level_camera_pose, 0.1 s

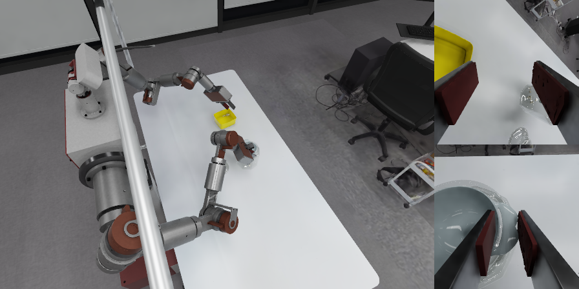R 184 1040 699, 63 74 22, 33 0 -95, 20. L 73 989 994, 63 77 -9, 59 -56 -58, 50. Camera 1180, 0 81 59, 100 0 0
R546760425563574522533500405020 L518747499563577491559444442050

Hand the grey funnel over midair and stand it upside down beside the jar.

R546758425563574522533500405005 L522740490567572483561433457049
